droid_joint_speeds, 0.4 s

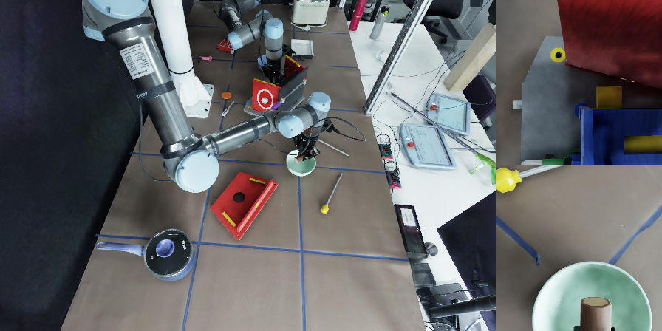R joints 57 -65 86 -83 126 1, 599 -416 99, -1 -1 -100, 66 -75 0, 26. L joints -31 -144 -87 -80 -105 -121, 465 15 133, 9 5 -99, 80 -60 4, 31. Camera 404 -1125 1024, -3 57 -82, 100 7 1

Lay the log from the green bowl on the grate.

[0.00, 0.00, 0.00, 0.00, 0.00, 0.00, 1.00, -0.02, -0.03, -0.09, 0.13, -0.01, 0.02, 0.66]
